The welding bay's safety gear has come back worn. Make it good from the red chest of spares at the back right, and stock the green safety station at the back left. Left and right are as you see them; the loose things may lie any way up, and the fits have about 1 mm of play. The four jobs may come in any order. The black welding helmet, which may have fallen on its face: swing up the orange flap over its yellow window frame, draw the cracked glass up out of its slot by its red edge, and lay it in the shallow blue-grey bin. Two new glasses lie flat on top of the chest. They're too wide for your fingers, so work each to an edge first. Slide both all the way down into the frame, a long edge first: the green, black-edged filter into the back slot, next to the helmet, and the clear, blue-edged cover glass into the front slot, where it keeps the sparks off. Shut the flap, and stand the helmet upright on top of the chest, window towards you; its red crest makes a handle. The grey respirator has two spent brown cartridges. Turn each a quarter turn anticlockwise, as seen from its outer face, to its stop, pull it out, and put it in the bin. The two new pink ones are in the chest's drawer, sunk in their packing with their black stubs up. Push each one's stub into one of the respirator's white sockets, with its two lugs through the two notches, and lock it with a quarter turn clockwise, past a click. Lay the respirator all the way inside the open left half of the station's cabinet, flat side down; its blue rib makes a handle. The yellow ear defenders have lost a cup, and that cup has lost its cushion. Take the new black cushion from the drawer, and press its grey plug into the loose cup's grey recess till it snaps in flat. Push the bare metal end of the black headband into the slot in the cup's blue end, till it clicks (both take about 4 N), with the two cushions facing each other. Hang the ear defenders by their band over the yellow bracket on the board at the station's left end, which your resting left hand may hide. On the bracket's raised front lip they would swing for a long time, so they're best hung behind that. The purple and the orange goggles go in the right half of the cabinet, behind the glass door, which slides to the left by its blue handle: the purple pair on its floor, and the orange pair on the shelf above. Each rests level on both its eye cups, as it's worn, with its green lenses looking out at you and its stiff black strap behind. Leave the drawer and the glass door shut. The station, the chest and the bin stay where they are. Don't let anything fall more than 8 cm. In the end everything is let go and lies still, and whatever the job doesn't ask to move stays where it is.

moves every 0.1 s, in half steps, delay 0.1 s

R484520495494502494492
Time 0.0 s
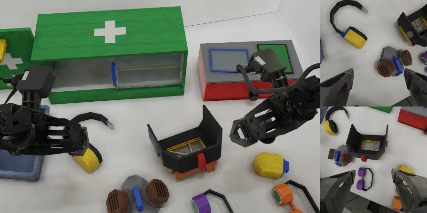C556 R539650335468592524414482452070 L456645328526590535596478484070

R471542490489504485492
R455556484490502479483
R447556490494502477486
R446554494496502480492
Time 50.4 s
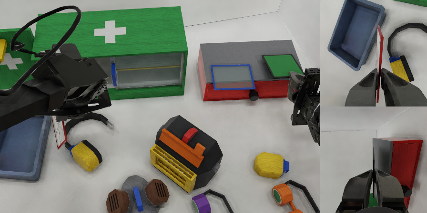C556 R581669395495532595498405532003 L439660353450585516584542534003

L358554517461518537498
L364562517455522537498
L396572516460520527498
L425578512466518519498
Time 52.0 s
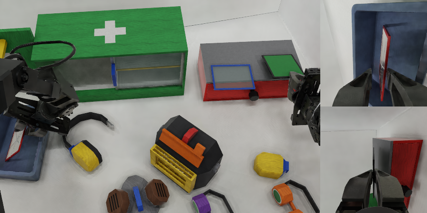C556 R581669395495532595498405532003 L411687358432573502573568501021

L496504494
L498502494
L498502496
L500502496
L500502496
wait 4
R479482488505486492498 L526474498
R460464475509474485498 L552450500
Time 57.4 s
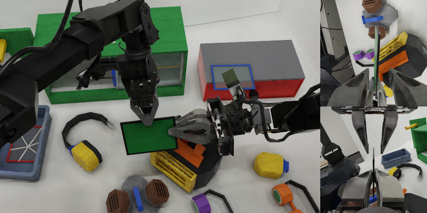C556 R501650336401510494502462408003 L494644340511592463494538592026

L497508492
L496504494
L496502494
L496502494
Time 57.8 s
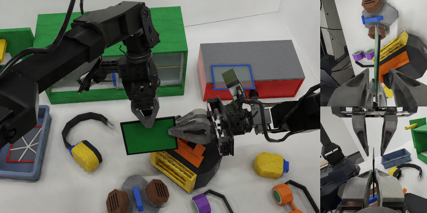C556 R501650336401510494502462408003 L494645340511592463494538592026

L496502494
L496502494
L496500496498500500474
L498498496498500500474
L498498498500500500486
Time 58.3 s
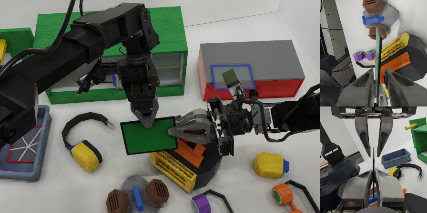C556 R501650336401510494502462408003 L494645339511592462495539592002

hold
hold
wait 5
R500500500500500500520
R500500500500500500520
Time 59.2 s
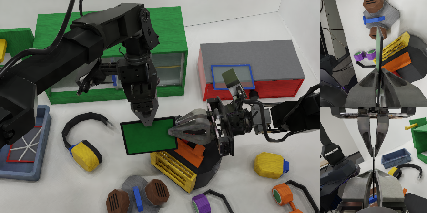C556 R501650336401510493502462408007 L494645339511592462495539592002

R500502500500500500515
hold
hold
hold
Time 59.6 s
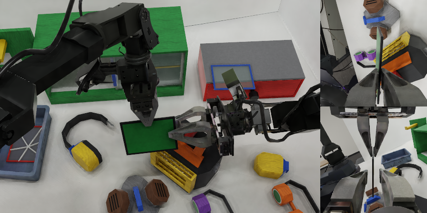C556 R501650336401510493502461408022 L493645339511592462495539592002

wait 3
R532498505
R563498509
R582504533478522502500 L495496484510512495498
R580510548456540505500 L487492467523526492498
R574520558437552509500 L482486450537544485498
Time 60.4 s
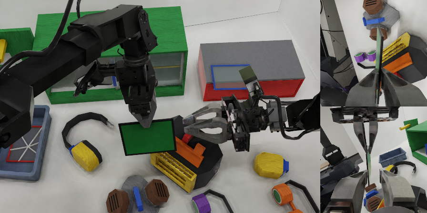C556 R512651341400508503494452413022 L492645336511594466502534594002

R571530566431558513500 L481484438548558482498
R573540572428560518500 L505502456543564485498
R574544574428562520500 L530522478539566491498
R580556579430562525500 L558548507524560498498
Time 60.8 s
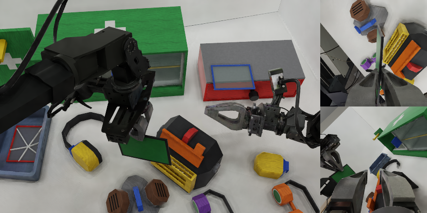C556 R523655356406506535475419448022 L492644329512599488540506591002

R582564581432562527500 L576560528516552501498
R584574581438560529505 L569560536510536503498
R584582581444558530505 L561552537508526501498
R576580576452552528500 L542544533506514500498
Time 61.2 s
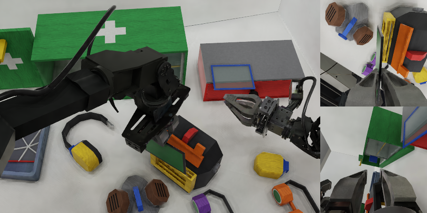C556 R537667373423511563481402494026 L502654333509599492562500579002

R572572574462546525500 L532540531504506500498
R556556557474536520500 L520524522
R543540543483528515500 L513512513
R522520522491514507500 L508504507
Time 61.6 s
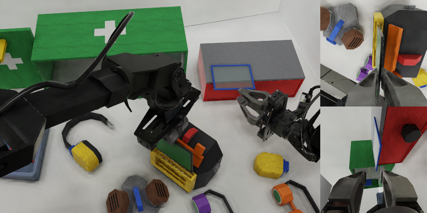C556 R548678385439515577496401516026 L505659335508599493563500578002

R509508509498506504500 L508500507
R504502502 L508500507
L508500507
L506500504
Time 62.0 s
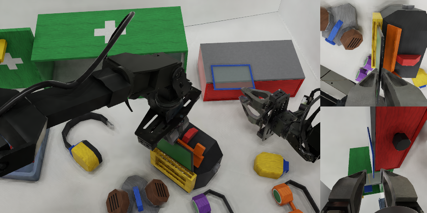C556 R549679386440515579498402517026 L505659336508599494563500577002

L506500502
hold
hold
hold
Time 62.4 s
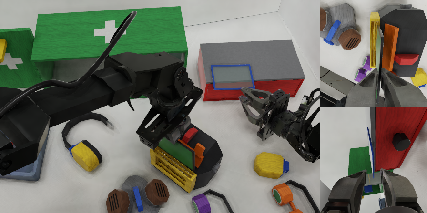C556 R549679386440515579498402518026 L506659336509599494564499577002

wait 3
R493498509 L500504498
R485500517 L500508498500500498498
R480500521 L500508500
R479500516 L496510498
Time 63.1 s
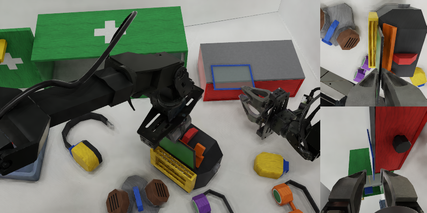C556 R548679388441515579499402518026 L507659337510599495564497577002

R481500515 L494510496
R485498515 L494508494
R487502515 L492510493
R485502515 L492508493
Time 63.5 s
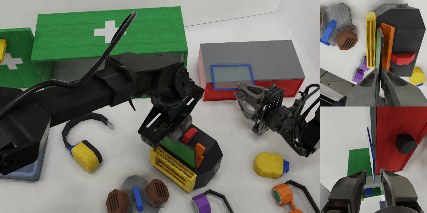C556 R547679390441515579499402518026 L507660337510599495564497577002

R483502513 L494508496
R485502509 L496504498
R490502505 L496502498
R494504502
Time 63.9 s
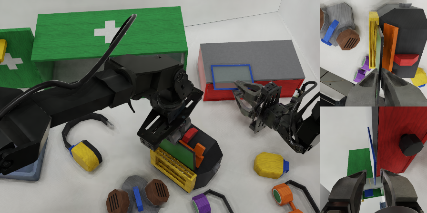C556 R545679392441515579499402517026 L506660336510599494564498577003

R494502504
R494504502
R494502502
R496502500
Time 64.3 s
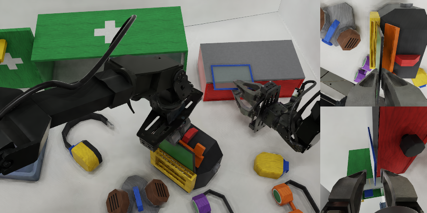C556 R545679392441515579499401517026 L506661336509599494564499577003

R498502500500498498474
R498502500500498498474
R500502500498500500487
hold
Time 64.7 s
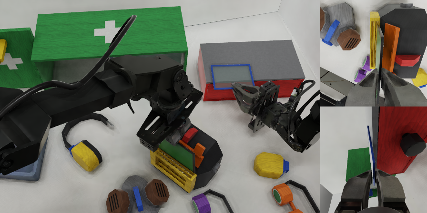C556 R544679392440515579498402517005 L506661336509599494564499577003

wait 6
L500504500
L498508500
L500508500
L498510500498500502498
L496512502
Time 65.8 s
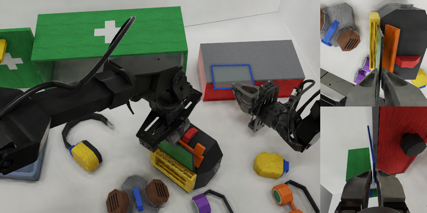C556 R544679392440515579498402517005 L506661336510599494564498577003

L494514502
L494514504500500500498
L498516500502502502498
L500518498504502502498
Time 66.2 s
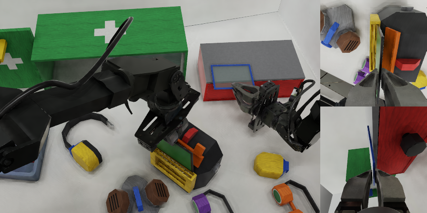C556 R544679392440515579498402517005 L505662337510599495563498578003

L502520498506502506498
L500500500500500500498
L500500500500500500498
hold
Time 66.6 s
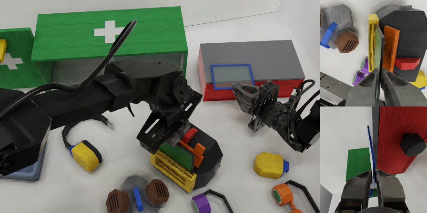C556 R544679392440515579498402517005 L506662336510599496563496577002

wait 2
L498488498498500498498
L498476496496498494498
L498478498498498494498
L500486500
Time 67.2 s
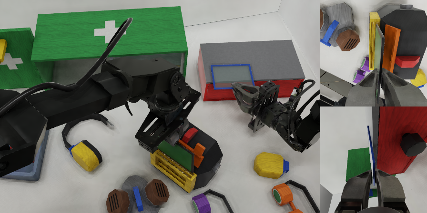C556 R544679392440515579498402517005 L506660336512599496562496578002

L502496498
hold
L502498498
hold
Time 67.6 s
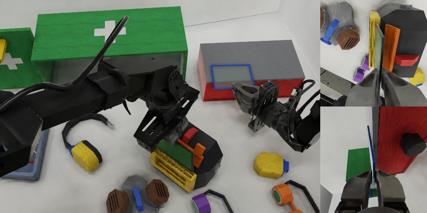C556 R544679392440515579498402517005 L506660336513599496562496578002

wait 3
L506502500
L508508499502500498498
L510506501
L506506500
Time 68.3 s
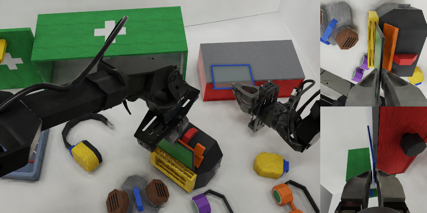C556 R544679392440515579498402517005 L506660337514599497562494578002

L504506496
L502506496
L502506496
L504504496
L502504496
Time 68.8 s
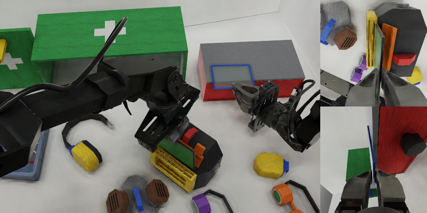C556 R544679392440515579498402517005 L506660336514599497562493578003

L500504496
hold
hold
hold
hold
